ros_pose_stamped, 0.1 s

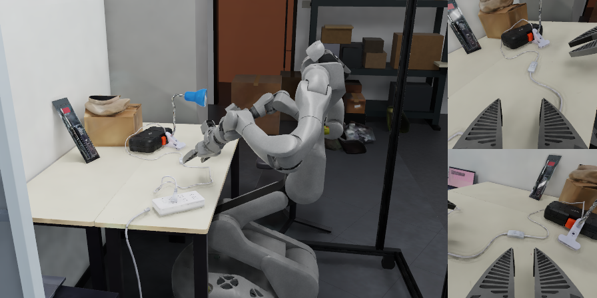R 456 -200 85, 81 24 -53, 35 -93 12, 39. L 481 40 83, 55 -54 -64, -78 -61 -15, 78. Camera 104 1840 803, 13 -93 -34, -99 -14 0
right_pose: {position: {x: 0.4562, y: -0.2001, z: 0.0851}, orientation: {x: -0.854, y: -0.185, z: -0.485, w: 0.036}}
right_gripper: {position: 0.0387}
left_pose: {position: {x: 0.4815, y: 0.0396, z: 0.0829}, orientation: {x: 0.799, y: -0.423, z: 0.408, w: 0.124}}
left_gripper: {position: 0.0777}

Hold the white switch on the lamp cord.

right_pose: {position: {x: 0.4657, y: -0.1950, z: 0.0821}, orientation: {x: -0.854, y: -0.188, z: -0.482, w: 0.049}}
right_gripper: {position: 0.0271}
left_pose: {position: {x: 0.5001, y: 0.0216, z: 0.0881}, orientation: {x: 0.790, y: -0.443, z: 0.402, w: 0.136}}
left_gripper: {position: 0.0705}
